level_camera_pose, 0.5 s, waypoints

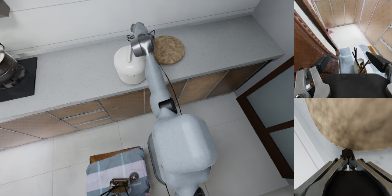R 26 985 1008, 24 86 44, -39 51 -77, 0. L -231 1058 -248, -81 58 -7, -6 3 100, 100. Camera 1382, 0 91 41, 100 0 0
R506746502524586544461551423000 L442765188419558493494503600100

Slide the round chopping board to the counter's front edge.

R529747491528586543462551423000
